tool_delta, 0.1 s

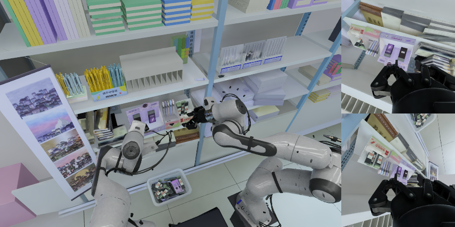R 84 832 788, -65 65 39, -41 13 -90, 72. L -187 862 748, -10 57 82, -89 32 -32, 65. Camera 1011, 0 70 71, 100 0 0

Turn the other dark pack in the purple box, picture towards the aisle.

R499505490498497502500 L492496548477494517499
